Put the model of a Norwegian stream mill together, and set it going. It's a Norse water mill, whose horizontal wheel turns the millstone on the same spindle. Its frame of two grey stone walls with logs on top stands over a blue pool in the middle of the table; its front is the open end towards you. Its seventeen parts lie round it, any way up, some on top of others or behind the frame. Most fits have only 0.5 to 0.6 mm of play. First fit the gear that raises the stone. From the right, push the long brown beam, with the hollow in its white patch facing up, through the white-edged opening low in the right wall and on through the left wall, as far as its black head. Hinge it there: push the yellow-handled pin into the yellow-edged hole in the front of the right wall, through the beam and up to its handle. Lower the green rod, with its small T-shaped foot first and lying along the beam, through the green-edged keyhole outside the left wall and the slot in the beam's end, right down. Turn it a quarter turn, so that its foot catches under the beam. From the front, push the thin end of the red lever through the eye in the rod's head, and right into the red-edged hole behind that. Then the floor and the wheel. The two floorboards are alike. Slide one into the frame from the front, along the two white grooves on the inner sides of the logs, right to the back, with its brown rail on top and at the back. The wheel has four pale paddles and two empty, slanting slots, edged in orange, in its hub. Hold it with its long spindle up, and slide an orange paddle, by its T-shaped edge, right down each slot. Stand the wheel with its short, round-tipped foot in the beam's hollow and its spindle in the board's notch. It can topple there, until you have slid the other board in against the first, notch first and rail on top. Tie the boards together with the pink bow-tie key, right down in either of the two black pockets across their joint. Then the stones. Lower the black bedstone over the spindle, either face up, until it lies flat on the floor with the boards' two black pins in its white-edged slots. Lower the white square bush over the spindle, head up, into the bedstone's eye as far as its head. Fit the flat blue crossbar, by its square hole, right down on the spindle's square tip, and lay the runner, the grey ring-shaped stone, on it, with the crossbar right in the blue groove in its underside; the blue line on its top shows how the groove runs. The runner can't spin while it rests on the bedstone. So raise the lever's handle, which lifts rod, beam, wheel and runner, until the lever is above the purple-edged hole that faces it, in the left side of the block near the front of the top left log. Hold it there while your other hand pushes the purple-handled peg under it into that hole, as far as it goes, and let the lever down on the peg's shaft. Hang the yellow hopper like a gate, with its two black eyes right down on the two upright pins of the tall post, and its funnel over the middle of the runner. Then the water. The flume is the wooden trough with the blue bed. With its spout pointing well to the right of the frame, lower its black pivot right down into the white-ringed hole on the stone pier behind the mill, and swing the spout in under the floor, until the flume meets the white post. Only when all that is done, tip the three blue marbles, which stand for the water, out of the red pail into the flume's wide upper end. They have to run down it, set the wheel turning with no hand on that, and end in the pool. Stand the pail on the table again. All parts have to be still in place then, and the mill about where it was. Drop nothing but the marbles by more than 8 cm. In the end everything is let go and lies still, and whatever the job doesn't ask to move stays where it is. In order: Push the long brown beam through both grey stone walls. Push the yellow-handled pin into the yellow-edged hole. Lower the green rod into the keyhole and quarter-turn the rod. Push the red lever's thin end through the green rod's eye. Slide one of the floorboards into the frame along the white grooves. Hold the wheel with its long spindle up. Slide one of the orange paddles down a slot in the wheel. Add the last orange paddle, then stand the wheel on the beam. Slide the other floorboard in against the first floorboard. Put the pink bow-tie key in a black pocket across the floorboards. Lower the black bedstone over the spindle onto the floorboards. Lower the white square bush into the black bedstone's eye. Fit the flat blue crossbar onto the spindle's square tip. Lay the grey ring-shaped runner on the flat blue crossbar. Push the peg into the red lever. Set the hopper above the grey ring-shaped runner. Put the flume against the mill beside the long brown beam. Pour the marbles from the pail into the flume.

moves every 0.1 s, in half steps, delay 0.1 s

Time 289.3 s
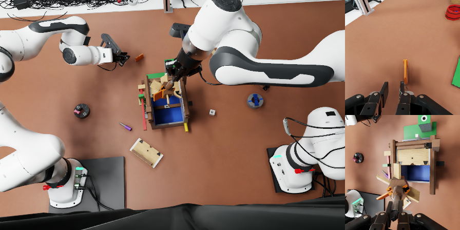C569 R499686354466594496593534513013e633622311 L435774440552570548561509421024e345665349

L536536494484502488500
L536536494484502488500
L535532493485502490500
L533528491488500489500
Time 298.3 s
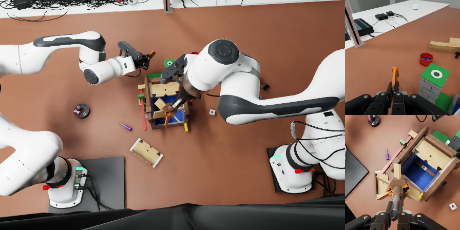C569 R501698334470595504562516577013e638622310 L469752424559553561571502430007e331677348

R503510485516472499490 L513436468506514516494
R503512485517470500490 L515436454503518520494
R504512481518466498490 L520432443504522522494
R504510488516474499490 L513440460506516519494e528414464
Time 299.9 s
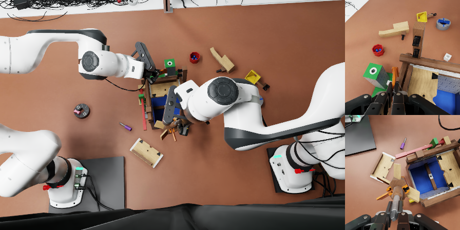C569 R503707320472595511515493599013e639622309 L483731386558575531539509408007e347641328

R499508487515472496490 L503468433497524515494
R499510487517470497490 L503464426492526514494
R500512483518466495490 L504458415491530513494
R499510487515472496490 L501460432491526509494
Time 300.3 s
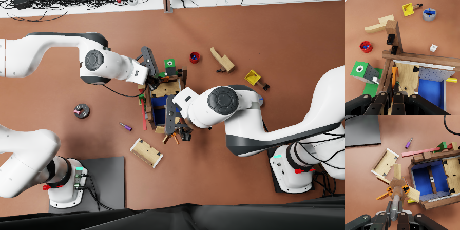C569 R504709316473595513502487599013e639622309 L485729376553581524529509405007e344642327

R499510487515472496490 L499460428490526507494
R496512488515470496490 L498462423489528509494
R497514483518466495490 L500458410488530511494
R495510489515472496490 L500462427490526507494e471534521
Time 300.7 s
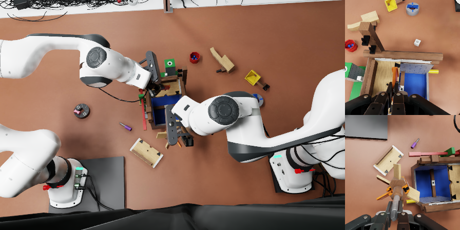C569 R504711312473595514489482598013e639622308 L486726365550585514519504402007e341645329

R496512488515472496490 L500462424488528506494
R494512488516470494490 L498464420487528508494
R494516484517466493490 L497462407484532508494
R493512490513474495490 L497462427488526506494
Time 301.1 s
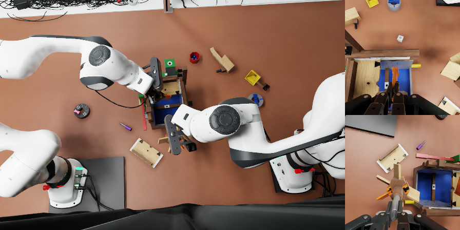C569 R505713309474595516475477594013e639622308 L487724353547588503509498400007e340647331

R491514489515472493490 L494462425487526505494
R491516489516470494490 L491462423484528506494
R492518484517466493490 L491460413481530506494
R491514489516474494490 L493462434486526502494e491528523
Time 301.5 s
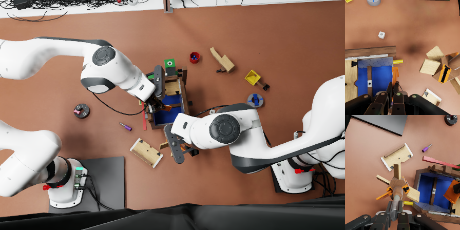C569 R506715305474595517463474589013e638622308 L487723340543590491500490401007e340649334

R490516486516472494490 L491464433484526501494e493528524
R490516486517468493490 L486468426483526503494
R493518483517466493490 L484470418482528502494
R490514490513474495490 L490480417480528501494
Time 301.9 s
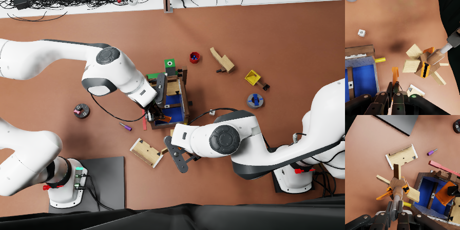C569 R506717302475595520450470581013e637621307 L487722329539590479492481402007e342651337

R490508498510482497490 L493486424480528501494
R488504506507490497490 L493492437483526500494
R488500511506492499490 L501496454487522498494
R488500511506494499490 L506494467490518498494
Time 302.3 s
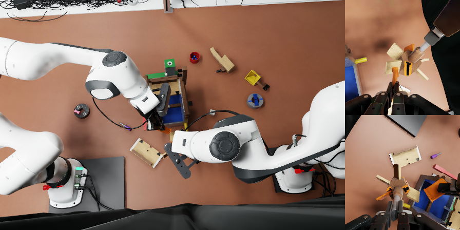C569 R507718300475595520444469577013e636621307 L488723318534588468484472405007e344653340

R488500511506494499490 L509492477491514496494
R488500511 L510486485493512495494
R489500509 L515482493495510494494e509508511
R490498507 L517480497497510493494e510504507
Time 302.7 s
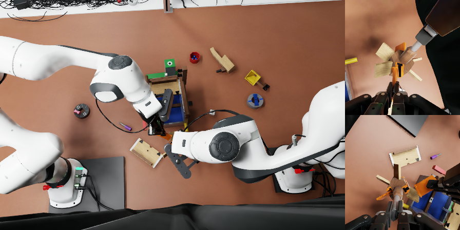C569 R506719300475594521442468575013e636621306 L488726314532588464481468407007e347654342

R492496504 L520482499499508492494
R496496499 L523484502500508493494
L523484502502508494494
L519482504502508494494
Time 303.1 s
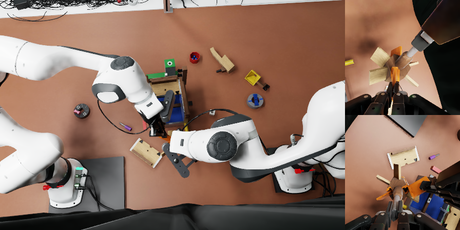C569 R505719301475594522442467574013e635621306 L490727312532587462480467408007e349655343

L517480507503506492494
R500496503 L516478509503506492494e506492495
R502496504 L514478508503506492494
R500496503 L514478508503506492494
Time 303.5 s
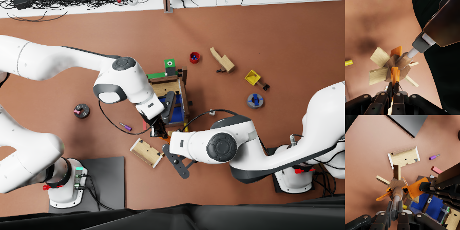C569 R505719301475594522442467574013e634621306 L490727312532587461480466408007e350655343

L510480507503506495494
R506500499 L504486505
R507504497 L500490503
R507504497 L497496500
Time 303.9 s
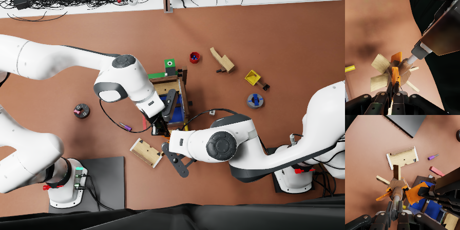C569 R504718301474594522442467574013e634621306 L492725313534586462477468408007e350654343

R507504497 L496500499
R507504497 L494502498
R507504497 L493502500
R507504497 L493502500
R507502497 L493502500
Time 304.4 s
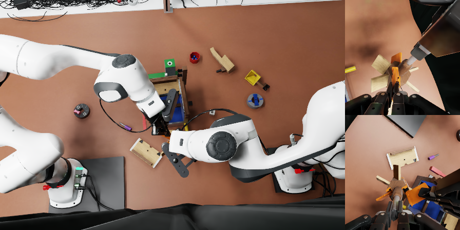C569 R504718301475594522442467574013e634621306 L493725313534586462476469408007e350653343

R504500498 L496500499
R504500498
hold
hold
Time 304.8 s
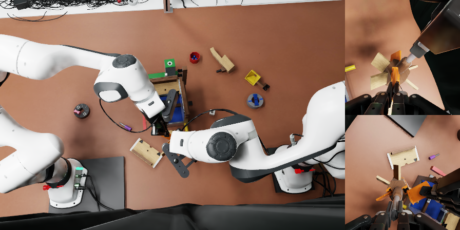C569 R505719301475594522442467574013e634621306 L492725313533587462476469408007e350653343

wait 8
L501502498
L502506497500498497494
L505508496
L506512495501498496494
L510514493502498494494
L511518491503498492494
L513518492503498492494e503490492
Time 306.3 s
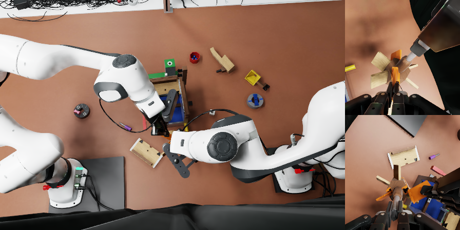C569 R505719301475594522442467574013e635621306 L492725313533587462476469408007e350653343

L511516495503498492494e503490492
L510516500502498494494
L509516501503498495494
L510516502503498495494
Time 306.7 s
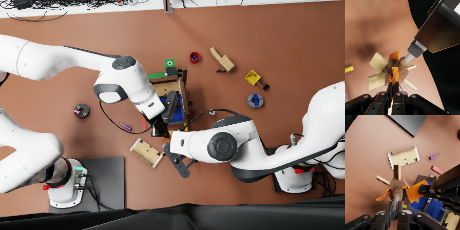C569 R505719301475594522442467575013e635621306 L492725312533586462476469408007e350653343

L510514502503498495494
L508512503503498495494
L505508503
L502504504
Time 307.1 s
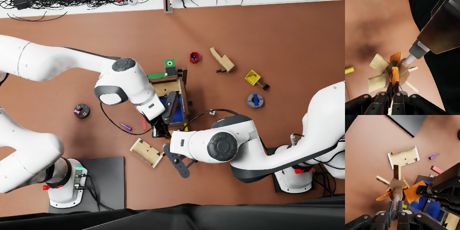C569 R505719301475594522442467575013e635621306 L493727311535586462476469408007e351652342

L500502503
hold
hold
hold
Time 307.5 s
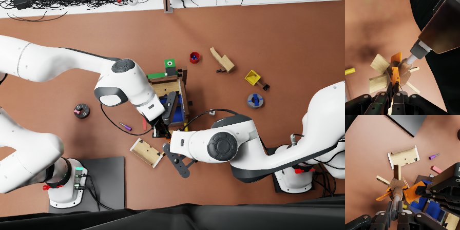C569 R505719301475594522442467575013e635621306 L493727312536586463476470408007e351652342

L498500499
L498502499
L497504498
L497506498
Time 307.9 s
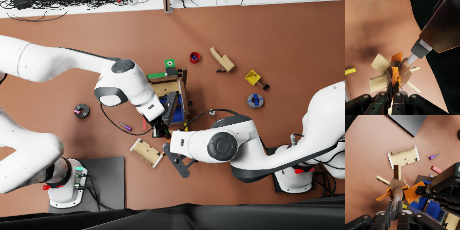C569 R505719301475594522442467575013e635621306 L493727312536586464476471407007e351652341

L497508498
L497508498
L497506498
L497504498
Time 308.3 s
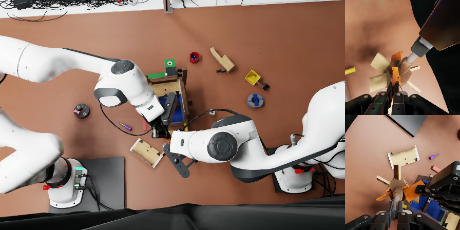C569 R505719301475594522442467575013e635621306 L493728312536586464476471407007e351652341

L498504499
hold
hold
hold
hold
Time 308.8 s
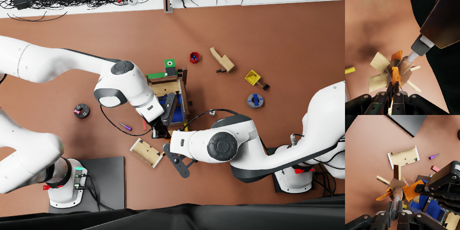C569 R505719301475594522442467575013e635621306 L493729312536586464476471407007e350652341

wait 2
L497502498
L497506498
L493512495
L492518494
L489522495
L489524495
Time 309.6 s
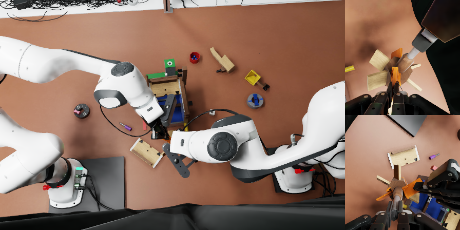C569 R505719301475594522442467575013e635621306 L492731311535586464476471407007e350652342

L491516496
L492514497
L492514497e499492492
L495512497e499490492
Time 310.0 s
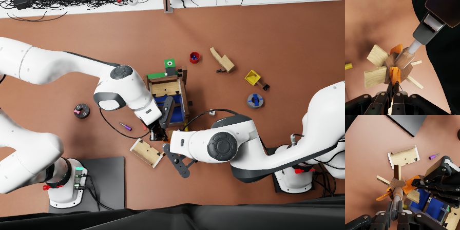C569 R505719301475594522442467575013e635621306 L490734311535586463476470408007e350652342

L494512498
L494514498
L491516499
L491518499
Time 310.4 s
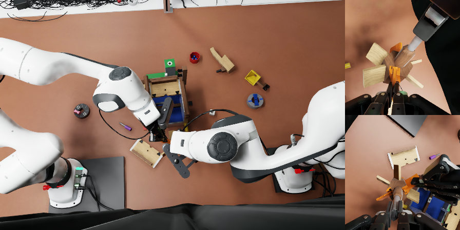C569 R505719301475594522442467575013e635621306 L490736310537585463476470408007e349653342

L491518499
R498498503 L490516500
R498496503 L490514500
R498496503 L490514500
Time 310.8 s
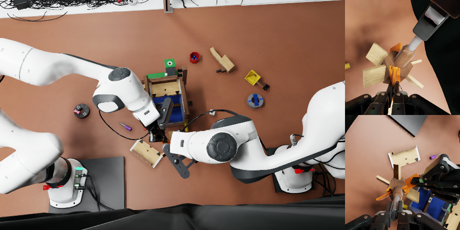C569 R505719301475594522442467575013e634621306 L490736310537585462476470408007e349653342

R498496503 L490514500
R498496503 L490514500
R498496503 L490514500
R499494502 L492512501
R497494500 L492510501
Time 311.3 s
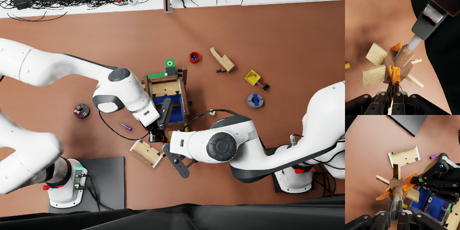C569 R505719301475594522442467575013e634621306 L490737310537585463476470408007e349652341

R498494499 L496506502
L504496505
L504494505
L504494505
L504494505
L502494504
L503494502
L503494502
L503496502
L502496501
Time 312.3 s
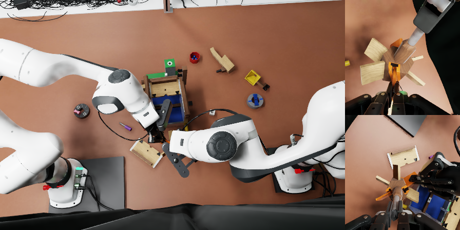C569 R505718301475594522442467575013e635621306 L489738310536586463476471407007e349651341

hold
hold
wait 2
R502504501
R502504501 L500500500499500502514
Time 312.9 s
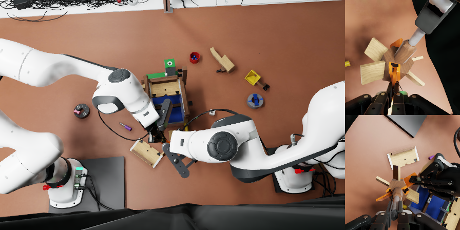C569 R505718301475594522442467575013e635621306 L489738310536586463476471408007e349651340

R502504501 L500500500499500502509
R503504500 L500500500499500502508
R502504501 L502498497
R502504504 L502500494
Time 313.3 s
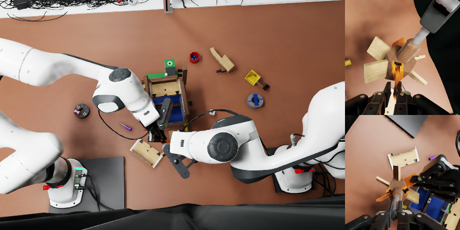C569 R505718300474594522442467574013e635621306 L488738311535586464476470407015e349651340

R502504504 L502500494
R502504504 L502500494
R502504504 L502500494
R502504504 L502500494
R500504503 L502500497
R500504503 L495484504
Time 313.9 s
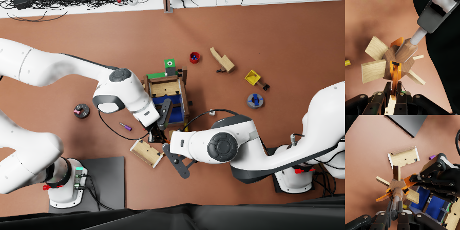C569 R505718301475594522442467574013e635621306 L489738310535586463476470408015e349651340

L488468514
L479448522
L472430529
L462420540494486501500
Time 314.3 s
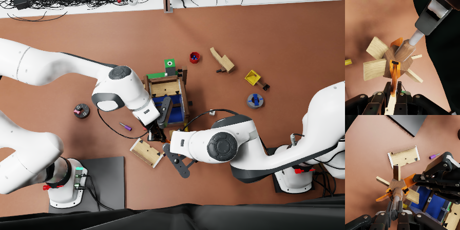C569 R505719301475594522442467575013e635621306 L488735312534587463477470407015e348651340

L455418547490474503500
L461436538490474503500
L455448547491470506500
L450456553489464509500
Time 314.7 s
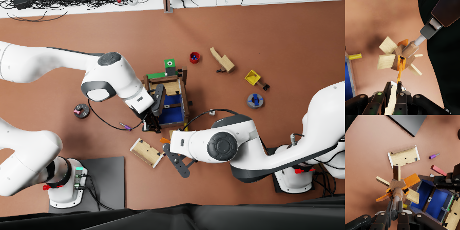C569 R505719301475594522442467575013e635621306 L483725318536586465486467406015e339651336

L454464548490468507500
R492506504501488496490 L450470557488464506500
R488514511500478490490 L446476562487462508500e445502456
R486516510500476490490 L451480556487466508500e453500459
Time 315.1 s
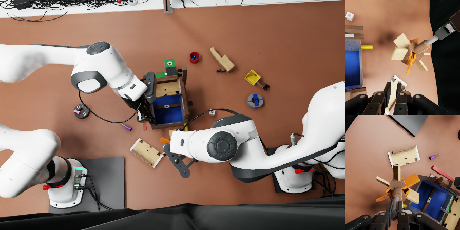C569 R505719302476594522439467573013e634621306 L477720327538586466503462407015e332652331

R478520507496472488490 L448484564489464509500
R470518501495468487490 L447488568489462509500
R466514496495472489490 L453492560491466509500
R463516496496470488490 L451494563489464509500
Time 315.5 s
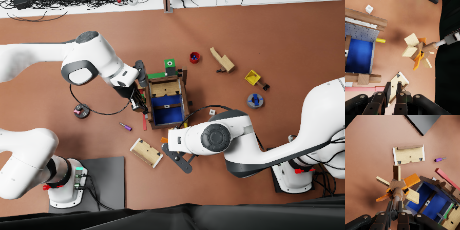C569 R505722305479596519427472563013e632622306 L470719337540586468520457412015e327652326

R462518498495466487490 L447496568489462509500
R466516496494470488490 L452498561489466509500
R467516501494470488490 L448502566489464509500
R469518503495468487490 L446506570486460510500e484488460
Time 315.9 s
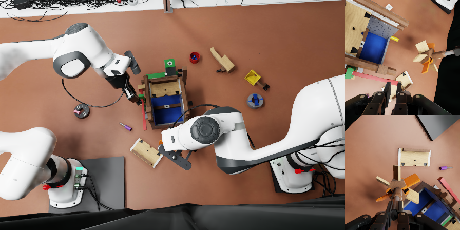C569 R502725307483597516416477550013e627622305 L463719346542586470536454419015e323651321

R473516500495470489490 L451506563489464509500e489486463
R474518502494470488490 L447510568489464509500
R478518504494468488490 L444512573488462511500
R480516503494470488490 L451512566489466512500
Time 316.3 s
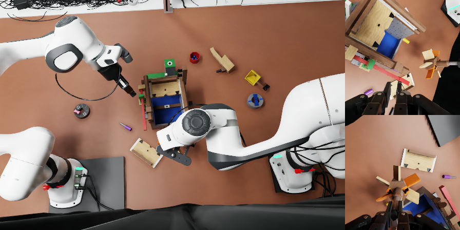C569 R500728309486598512408483535013e622623304 L456719356545585472551450430015e320651316

R481516506494470488490 L446512570488464511500
R483518507492468487490 L442512572488460511500
R485516507494472488490 L448512564488464511500
R486516510494470488490 L441514566488464511500e509476470
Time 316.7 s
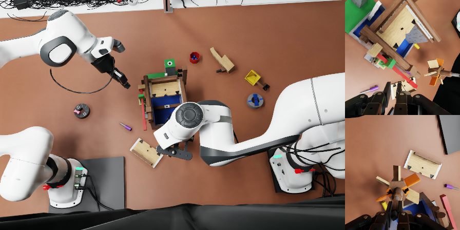C569 R498731311489599508403488520013e618623304 L449721365547584474563447443015e319650313

R486518512492466487490 L439516569488462511500e512474472
R488516511492470487490 L443514563488466511500
R486518512491470489490 L438516567488462511500
R486518512491468489490 L436516567485460511500
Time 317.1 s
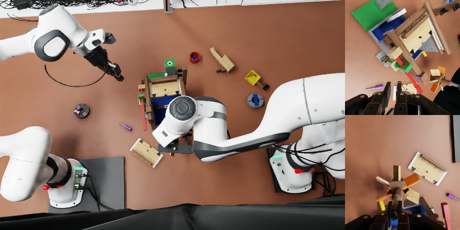C569 R498734314493600504400493503013e614624303 L441722374549584476573446458015e319648310

R489516509491472489490 L438516559488464511500
R488516511491478491490 L432516558486464510500
R488518511493484493490 L427516559486462510500
R489516509493490495490 L433514550486466510500
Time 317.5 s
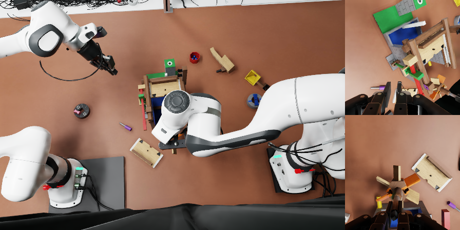C569 R497737317497600502401497488013e611625303 L433724383550584479580446475015e320647308

R489516509493496495490 L427512544486466510500
R488516506495498497490 L429510535487468508500
R488514506 L432508530487470508500
R488512504 L439508523490474507500e510480473
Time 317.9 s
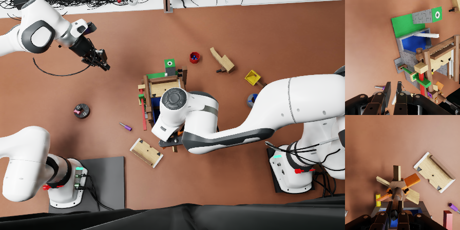C569 R497739319499600501401499485013e608626303 L424726389551584481584446492015e319646306

R487506501 L448506515491478506500e510482473
R488502496 L455506508493482507500
R487500494494502501490 L460506504493484507500
R486498492494502501490 L466506500493486507500
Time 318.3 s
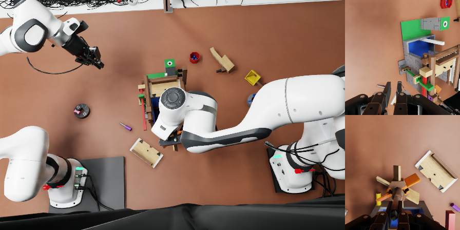C569 R497741321499600501401500484013e607627303 L417726392553583482585447502015e319645303

R487498494494502501490 L468504500494486505500
R487498494 L468504500495488507500
R489500495 L468504497497488505500
R493502495 L471502496497488505500
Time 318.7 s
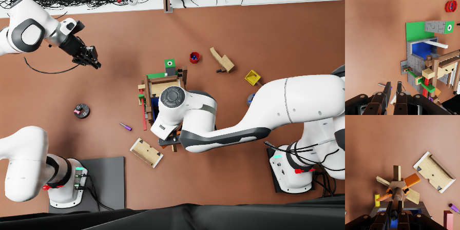C569 R496740320499600500401499485013e607627303 L414726392552583483585448508015e319644301

R497502498 L479502495497490505500
L485502494498494503500
L490504493498496503500
R504498498 L491504491
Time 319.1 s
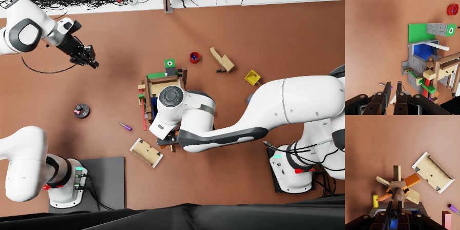C569 R495741320499600499401498485013e605627302 L412726392553583483585448510015e319644300

R504498498 L492504494
R504498498 L492504494
R504498498 L492504494
R504498498 L493504495
L495502497
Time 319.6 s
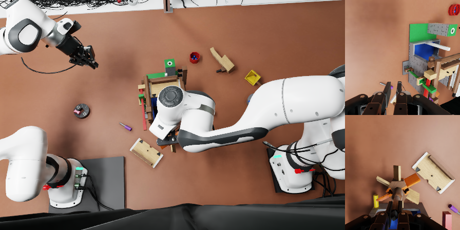C569 R495741320499600499401499485013e605627302 L411727392552584483585449512015e319644299

hold
hold
hold
hold
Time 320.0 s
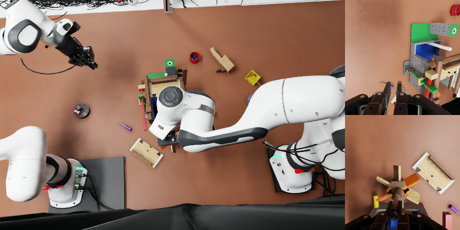C569 R495741320499600499401499485013e605627302 L411727391552584483586450512015e320643298

R501498506
R499498512
R499498519
R498498523
R495498528
R494500533
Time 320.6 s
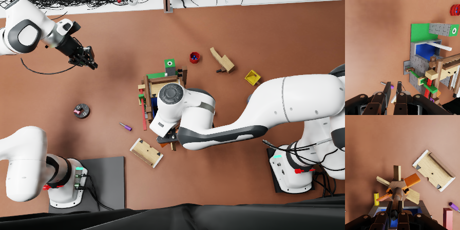C569 R496741322499600499401499485013e605627303 L411727391552584483586450512015e320643298

R491502540
R489504544
R486506551
R484508557
